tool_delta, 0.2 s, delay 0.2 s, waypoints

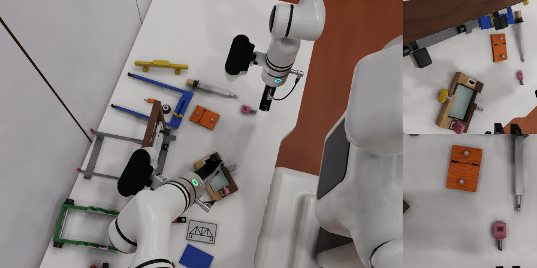R 160 886 436, 0 100 0, 28 0 96, 13. L 32 810 244, 38 78 49, 48 -62 62, 14. Camera 949, 0 93 37, 100 0 0

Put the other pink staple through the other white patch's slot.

R505498510500500500499 L499501501500500500499
